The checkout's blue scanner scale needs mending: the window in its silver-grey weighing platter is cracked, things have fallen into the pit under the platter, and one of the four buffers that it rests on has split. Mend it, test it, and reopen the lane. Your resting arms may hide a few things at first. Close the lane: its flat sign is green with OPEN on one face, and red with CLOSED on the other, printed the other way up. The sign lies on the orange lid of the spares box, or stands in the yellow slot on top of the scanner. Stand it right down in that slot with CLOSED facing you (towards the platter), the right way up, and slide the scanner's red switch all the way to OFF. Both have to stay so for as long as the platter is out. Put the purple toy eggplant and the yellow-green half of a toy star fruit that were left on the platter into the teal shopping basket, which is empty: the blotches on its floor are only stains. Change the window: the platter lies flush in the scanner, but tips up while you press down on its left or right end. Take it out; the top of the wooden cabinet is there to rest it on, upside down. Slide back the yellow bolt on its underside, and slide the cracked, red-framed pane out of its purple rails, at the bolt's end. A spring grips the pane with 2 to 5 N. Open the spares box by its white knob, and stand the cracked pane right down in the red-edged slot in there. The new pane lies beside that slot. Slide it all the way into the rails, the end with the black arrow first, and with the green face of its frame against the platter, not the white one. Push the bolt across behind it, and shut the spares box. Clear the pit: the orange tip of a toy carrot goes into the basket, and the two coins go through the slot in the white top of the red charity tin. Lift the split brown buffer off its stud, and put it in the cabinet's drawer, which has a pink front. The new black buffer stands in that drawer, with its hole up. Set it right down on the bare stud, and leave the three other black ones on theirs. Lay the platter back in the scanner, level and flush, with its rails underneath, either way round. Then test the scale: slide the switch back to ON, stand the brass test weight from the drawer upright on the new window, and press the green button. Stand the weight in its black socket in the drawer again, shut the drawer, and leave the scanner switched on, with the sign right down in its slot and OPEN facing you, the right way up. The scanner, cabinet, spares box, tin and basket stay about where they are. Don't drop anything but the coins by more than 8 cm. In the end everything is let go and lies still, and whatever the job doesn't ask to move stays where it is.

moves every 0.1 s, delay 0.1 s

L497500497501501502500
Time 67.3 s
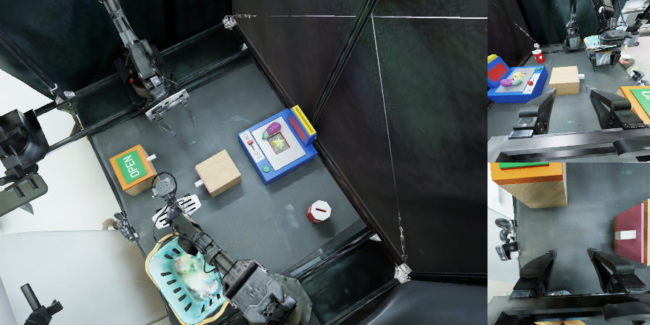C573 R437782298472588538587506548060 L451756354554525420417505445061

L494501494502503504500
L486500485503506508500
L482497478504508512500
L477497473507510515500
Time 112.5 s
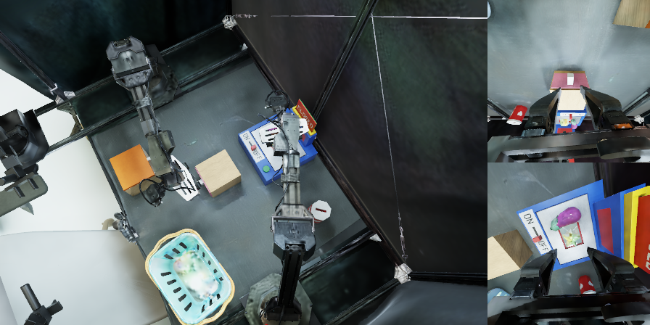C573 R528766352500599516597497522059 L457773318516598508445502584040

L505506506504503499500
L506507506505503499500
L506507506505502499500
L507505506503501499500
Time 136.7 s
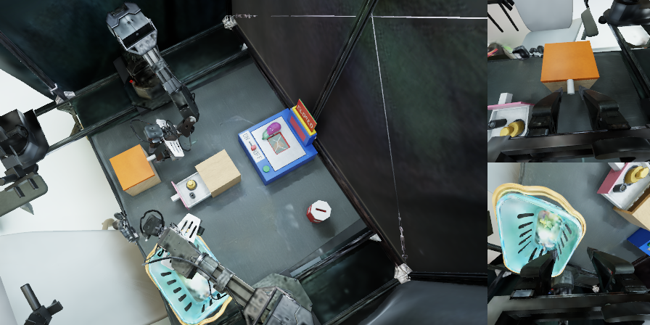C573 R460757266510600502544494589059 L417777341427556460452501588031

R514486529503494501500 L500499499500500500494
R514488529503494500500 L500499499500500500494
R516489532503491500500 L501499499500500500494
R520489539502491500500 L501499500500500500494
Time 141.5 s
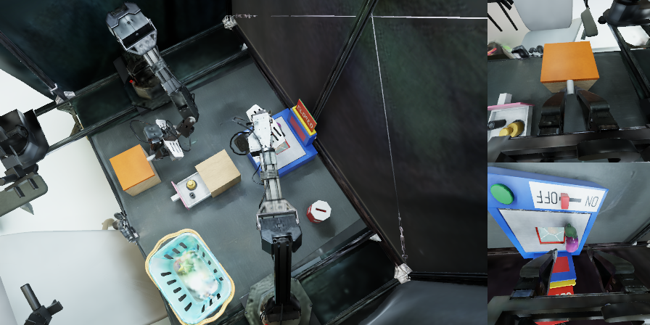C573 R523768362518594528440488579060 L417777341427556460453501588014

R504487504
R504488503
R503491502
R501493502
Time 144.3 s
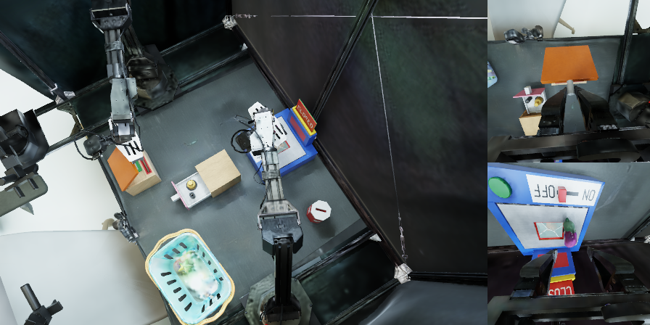C573 R524765363517594530441486579060 L407752336481598491450498587014

L475482484507503484500
L474485483506503487500
L472486483505503489500
L471488482503503490500
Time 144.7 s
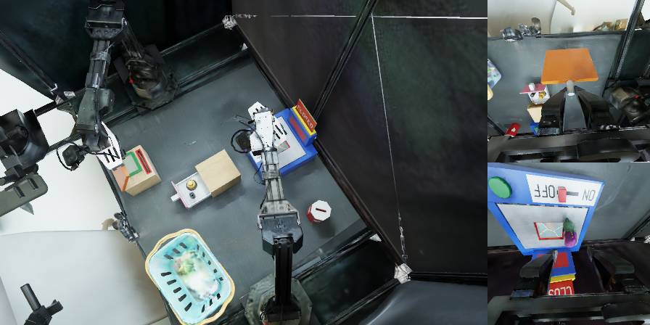C573 R524765363517594530441486579060 L402748332496600500451498587014

L469491482503503490500
L468494481503503490500
L470496482503502491500
L477498487502502494500
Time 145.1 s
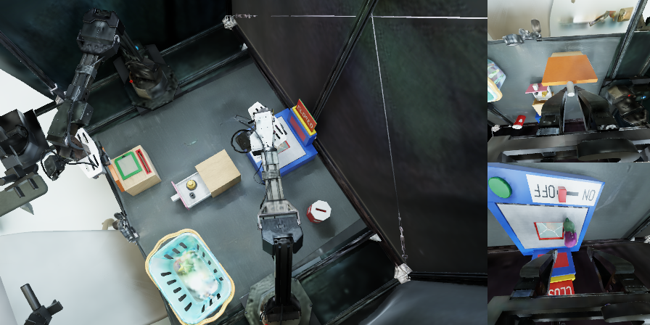C573 R524765363517594530441486579060 L392745327509599507451498587014

L481499490501502495500
L483500491501502495500
L483501491501502495500
L485501492501502496500
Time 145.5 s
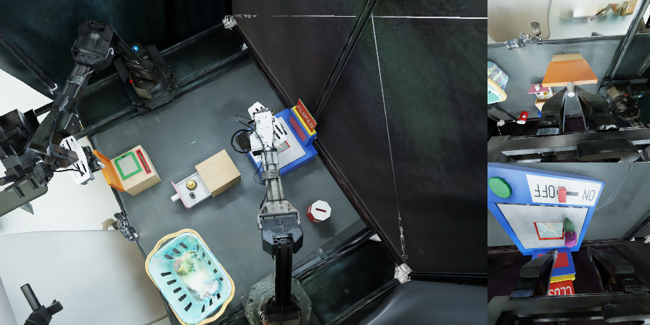C573 R524765363517594530441486579060 L388746324514598510452498588014

L487500493500501497500
L488500493500501497500
L489500494500501497500
L489500494500501497500
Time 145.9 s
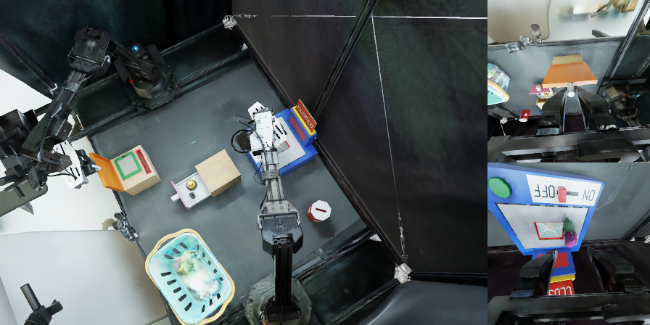C573 R524765363517594530441486579060 L385746323518598512452498588014

L490500495
L492499496
L494498497
L496498498
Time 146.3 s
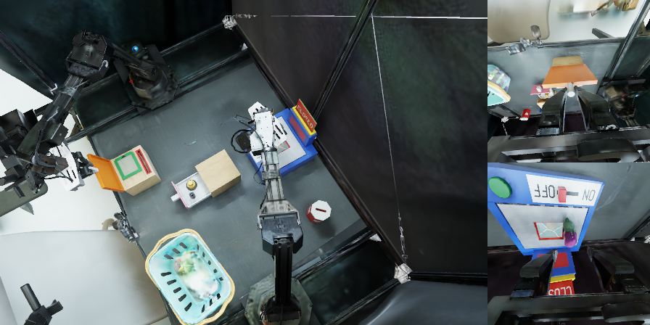C573 R524765363517594530441486579060 L383747322519597512452498588014

L496498498
L496498498499501499520
L496498498499501499520
L499496498498500499513
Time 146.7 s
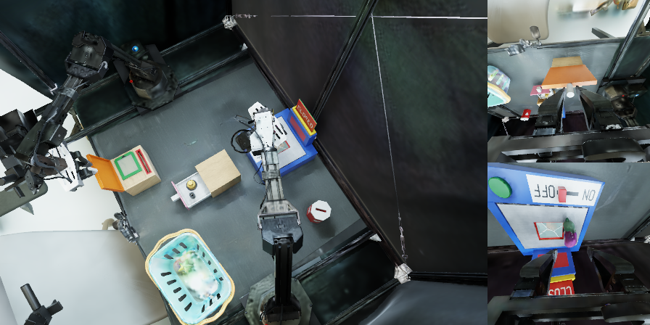C573 R524765363517594530441486579060 L382747322519597513453498588026

L502496497
L503496498
L503496499
L502496499
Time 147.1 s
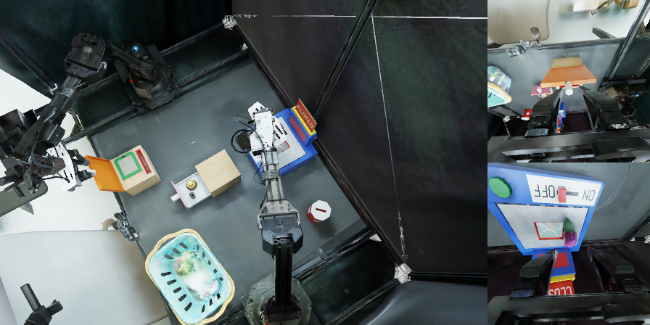C573 R524765363517594530441486579060 L382747322520597512453499588034

L501497499
L501498500
hold
hold
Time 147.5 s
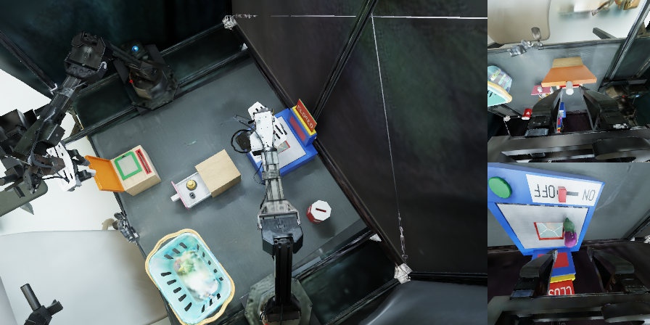C573 R524765363517594530441486579060 L382747322520597511453499588034

hold
hold
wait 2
R500498500500502501500 L501493500
R500498500501505501500 L501485500
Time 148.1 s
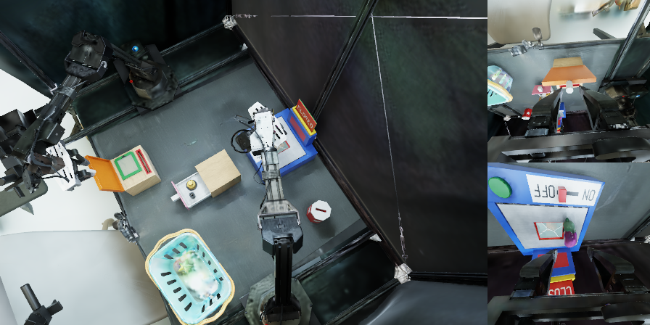C573 R524765363517594530441486579060 L382746322520597511453499588034

R501495500502511503500 L500479499
R501491501503515505500 L500479498
R501491501503511504500 L500487499
R502490503503512504500 L500495498
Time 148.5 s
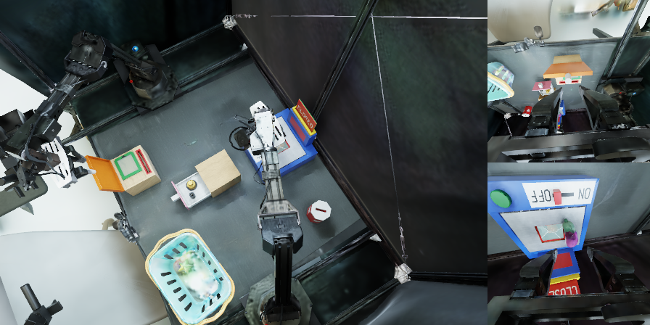C573 R524764362517594529453482586060 L382739322520597511452500588034

R504488504504517505500 L500501498
R506490505505520506500 L500502498
R507495506505521507500 L500502498
R507502506504520507500 L500502497
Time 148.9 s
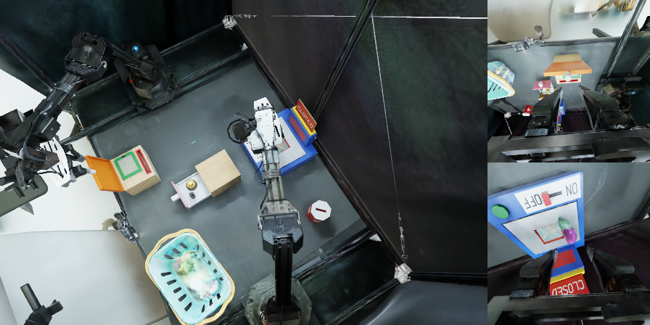C573 R524761363518594530471476593060 L382738322520597511452500588034

R507507506503519506500 L500503497
R504509505502514504500 L500503498
R502511506502513504500 L501502499
R503512505502515505500
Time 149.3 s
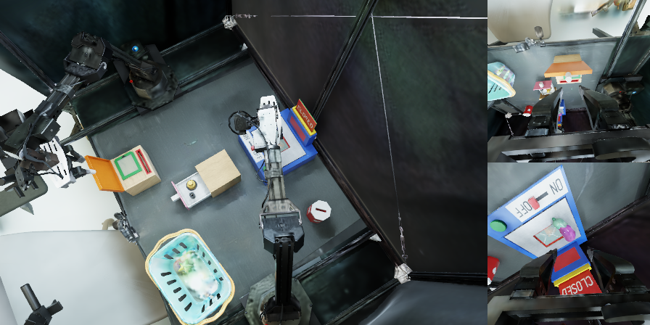C573 R525761363517594530493471595060 L382739322520597511453500588034

R503512505501512504500
R503510505501509503500
R502509505501507502500
R502507504500505502500
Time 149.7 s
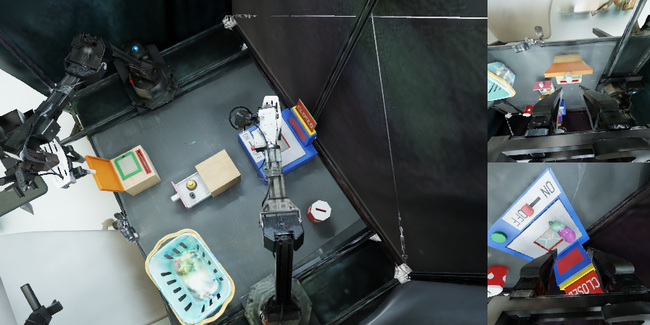C573 R525763364517594530506469595060 L382739322520597511453500588034

R502507503
R503505503
R502506503
R501507503
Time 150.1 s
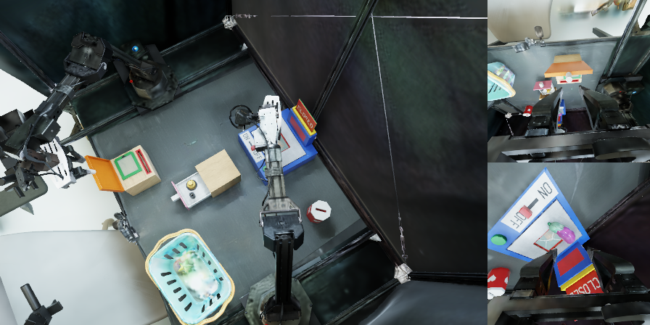C573 R525764365517594530509468594060 L382739322520597511453500588034

R502505502
R502502501
hold
hold
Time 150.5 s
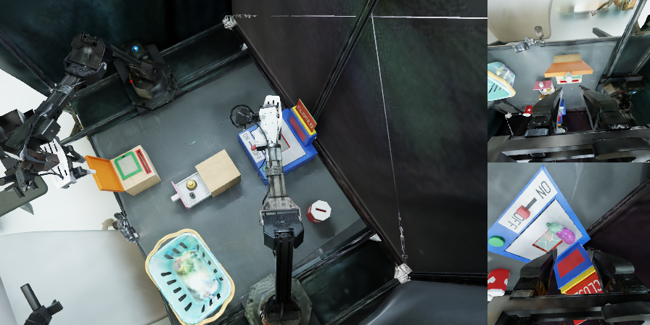C573 R526765365517594529510469594060 L382739322520597511453500588034

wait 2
R499499500500498499500
R499498499500495498500
R498496497498489496500
R497493495497484495500
R494491494497480494500
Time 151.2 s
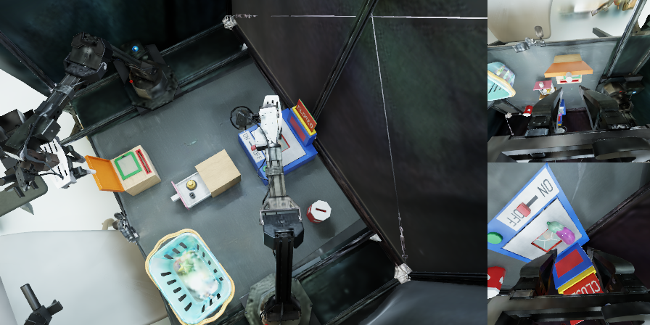C573 R526765365517594529499470595060 L382739322520597511453500588034

R493488492497479493500
R493486493498478493500
R492489493497478493500
R493494495497478493500
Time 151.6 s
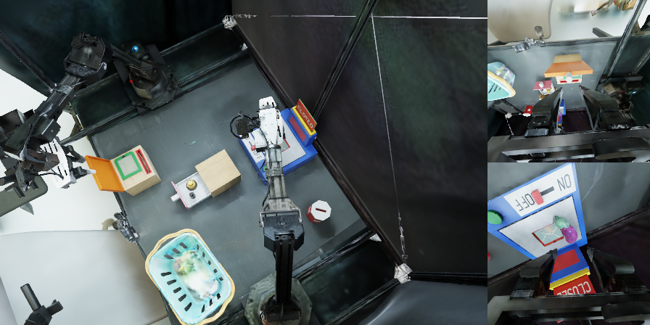C573 R526764363517594529473476593060 L382739322520597511453500588034

R495498496497479493500
R495497497499486496500
R496498498499487496500
R497498499499484495500
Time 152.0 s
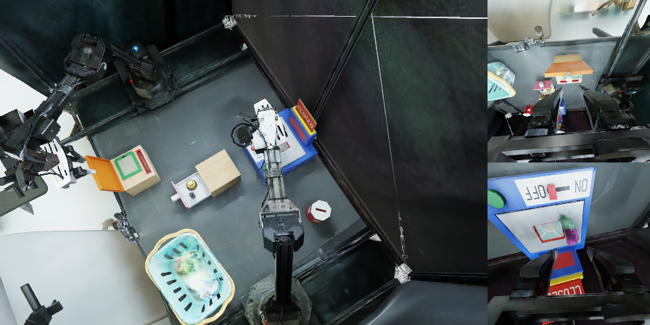C573 R526765363517594529454482587060 L382739322520597511453500588034

R497497498499487496500
R497497498499491497500
R498497498499492497500
R498496498500494498500
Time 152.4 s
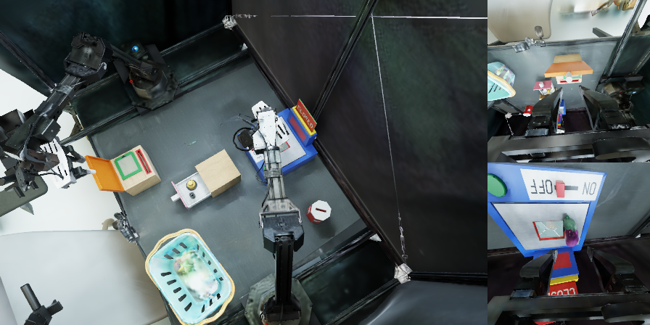C573 R526766364517594529443485581060 L382739322520597511453500588034

R497496498500496499500
R497496497
R497495497
R497495497
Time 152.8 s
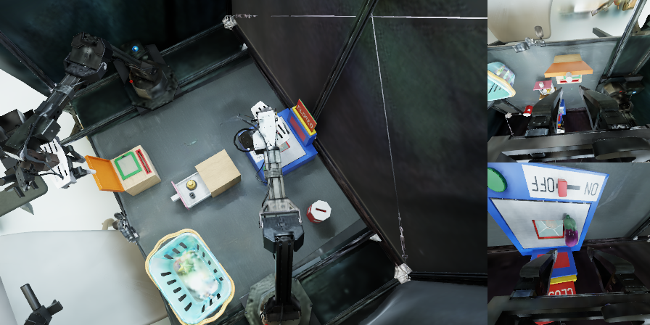C573 R526766364517594530441485580060 L382739322520597511453500588034

R496495497
R498496497
R498496498
R498497499
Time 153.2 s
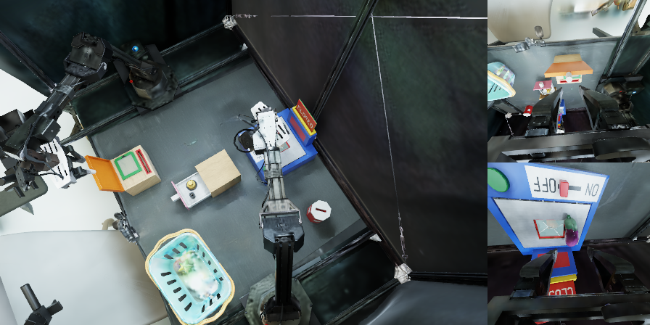C573 R526766364517594530441486579060 L382739322520597511453500588034

R498499500
R499499500
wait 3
R501502501500502500500
R502503502500505500500
R503507506500510500500
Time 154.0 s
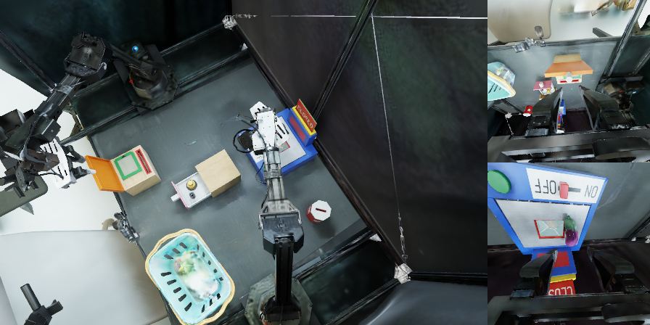C573 R525765363517594530441486579060 L382739322520597511453500588034

R504510510500515500500
R504518512499517500500
R505521512499517500500
R505522512499513500500
